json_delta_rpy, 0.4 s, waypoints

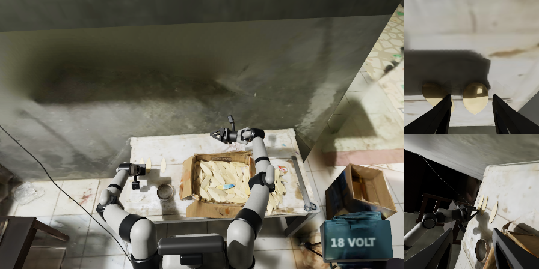R 609 -109 255, 31 91 -27, 31 -37 -88, 42. L 542 331 21, 44 -1 -90, 2 100 0, 43. Camera -128 -41 1332, 57 -1 -82, -4 -100 -2

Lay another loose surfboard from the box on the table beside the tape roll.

{"right": {"position": {"x": 0.1, "y": 0.0, "z": -0.1}, "rotation": {"roll": 0.0, "pitch": 0.1, "yaw": 0.0}, "grip": 0.48}, "left": {"position": {"x": -24.5, "y": -59.6, "z": 140.7}, "rotation": {"roll": 0.3, "pitch": -0.1, "yaw": 0.4}, "grip": 0.49}}
